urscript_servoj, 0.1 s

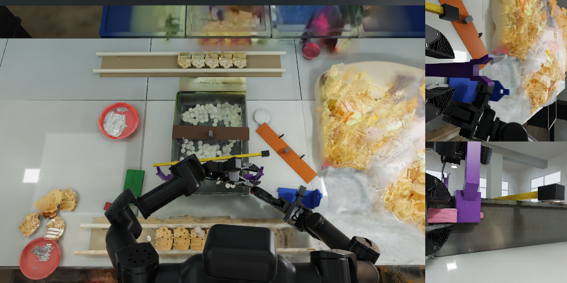R joints -8 -42 54 -65 -107 19 56, 334 -129 68, 54 84 0, 1 -1 -100, 30. L joints -37 30 -66 -95 25 19 -36, 372 -129 165, -1 -87 -48, -100 1 0, 41. Camera 74 59 1389, 35 0 -94, 0 -100 0
servoj([-0.1407, -0.7375, 0.9468, -1.1411, -1.8669, 0.3339, 0.9723]) # right
rq_move(182) # right
servoj([-0.6486, 0.5172, -1.1458, -1.6645, 0.4302, 0.3330, -0.6225]) # left
rq_move(155) # left

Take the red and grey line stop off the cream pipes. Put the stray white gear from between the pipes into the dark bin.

servoj([-0.0747, -0.7664, 0.9458, -1.2052, -1.8645, 0.2847, 0.9744]) # right
rq_move(180) # right
servoj([-0.6393, 0.5876, -1.1252, -1.7124, 0.4507, 0.3144, -0.6376]) # left
rq_move(152) # left
